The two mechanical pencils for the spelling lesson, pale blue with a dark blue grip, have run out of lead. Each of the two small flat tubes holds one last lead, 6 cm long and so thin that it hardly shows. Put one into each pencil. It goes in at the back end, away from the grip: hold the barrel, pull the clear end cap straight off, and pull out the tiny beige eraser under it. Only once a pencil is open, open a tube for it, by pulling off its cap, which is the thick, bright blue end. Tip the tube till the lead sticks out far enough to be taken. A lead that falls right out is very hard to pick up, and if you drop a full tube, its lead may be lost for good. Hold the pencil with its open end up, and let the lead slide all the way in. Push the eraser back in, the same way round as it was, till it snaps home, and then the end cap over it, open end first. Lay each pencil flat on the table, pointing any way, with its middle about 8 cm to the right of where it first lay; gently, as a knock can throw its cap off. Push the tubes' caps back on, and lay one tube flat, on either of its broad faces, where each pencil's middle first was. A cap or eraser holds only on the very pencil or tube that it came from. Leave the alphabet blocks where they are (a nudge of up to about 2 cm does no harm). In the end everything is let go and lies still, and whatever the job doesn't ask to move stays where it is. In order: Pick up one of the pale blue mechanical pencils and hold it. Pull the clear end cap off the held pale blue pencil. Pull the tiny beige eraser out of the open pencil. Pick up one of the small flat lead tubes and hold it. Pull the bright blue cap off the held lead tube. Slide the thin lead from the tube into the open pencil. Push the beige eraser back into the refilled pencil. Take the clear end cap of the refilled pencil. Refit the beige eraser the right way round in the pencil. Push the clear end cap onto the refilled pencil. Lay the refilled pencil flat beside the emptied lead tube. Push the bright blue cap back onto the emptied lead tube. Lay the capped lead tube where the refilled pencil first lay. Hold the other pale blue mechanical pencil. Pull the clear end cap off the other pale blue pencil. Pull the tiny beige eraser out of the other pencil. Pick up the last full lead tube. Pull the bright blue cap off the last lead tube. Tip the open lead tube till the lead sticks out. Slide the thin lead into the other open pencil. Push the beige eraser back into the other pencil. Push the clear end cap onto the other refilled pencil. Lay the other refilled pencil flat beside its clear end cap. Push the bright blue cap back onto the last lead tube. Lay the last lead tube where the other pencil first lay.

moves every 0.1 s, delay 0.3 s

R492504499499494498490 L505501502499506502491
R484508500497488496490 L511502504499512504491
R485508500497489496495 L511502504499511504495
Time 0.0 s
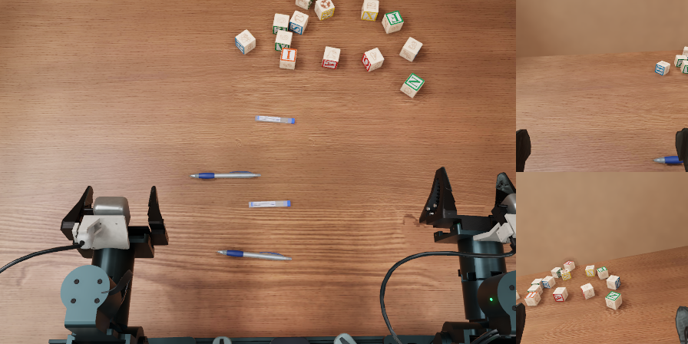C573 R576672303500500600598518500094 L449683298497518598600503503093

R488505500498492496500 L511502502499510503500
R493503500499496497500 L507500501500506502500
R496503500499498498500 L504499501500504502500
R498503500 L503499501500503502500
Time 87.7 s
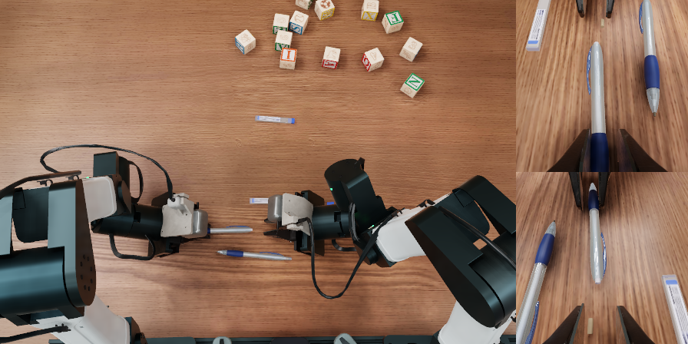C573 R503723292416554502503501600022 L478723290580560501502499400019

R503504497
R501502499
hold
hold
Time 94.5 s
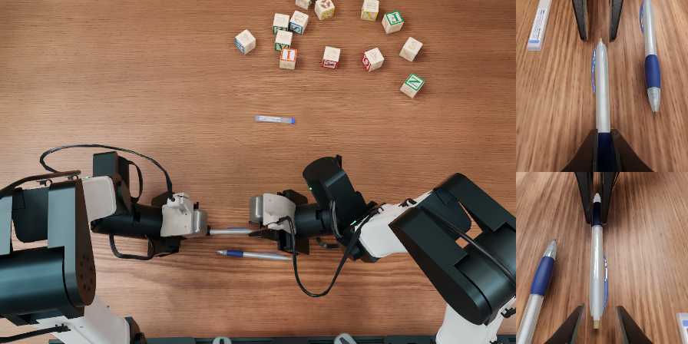C573 R497724291417556498500502600021 L478723290580560501502499400010

R502501498
R504499497499499499500
R507497496
R520494496
R532488497502497501500
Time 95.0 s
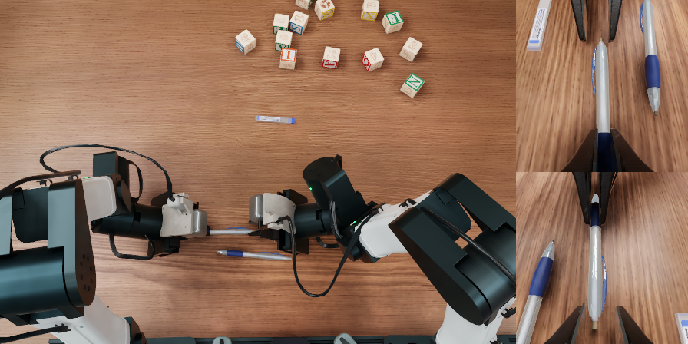C573 R497724291417556499500503600021 L478723290580560501502499400010

R540489497503497502500
R535489498505496504500
R528492496505495505500
R523493495504495504500
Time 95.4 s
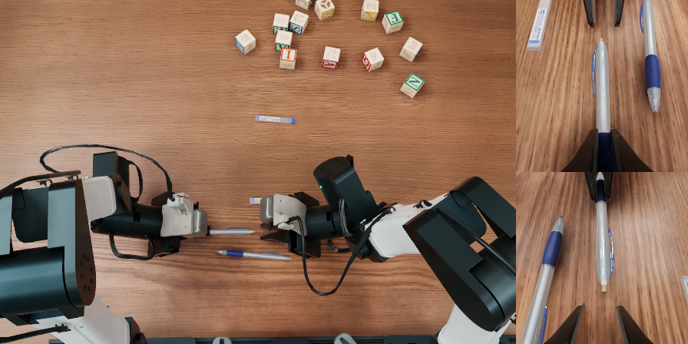C573 R504725290420560497502507600021 L478723290580560501502499400010

R519492495504495504500
R513491496504495504500
R511491497504496504500
R510492498504497504500
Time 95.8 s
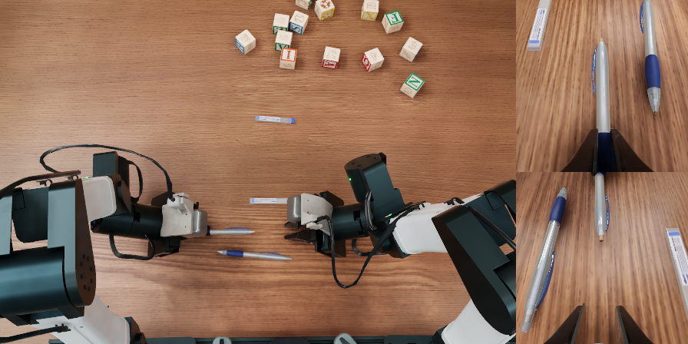C573 R513724290419559497502507600021 L478723290580560501502499400010

R510492499504498504500
R510493498503499503500
R510494497502499503500
R510494498502499503500
